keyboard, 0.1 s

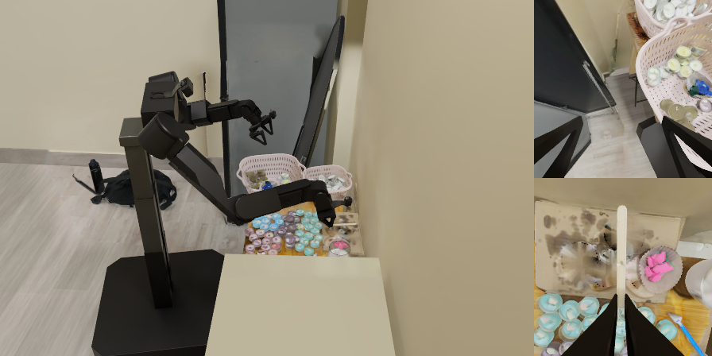R 246 1188 1418, 30 95 2, 2 2 -100, 8. L 4 1094 1935, 54 82 -17, -30 0 -95, 99. Camera 1255, 0 56 83, 100 0 0

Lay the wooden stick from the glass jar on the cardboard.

R> f5 x7 L> x1
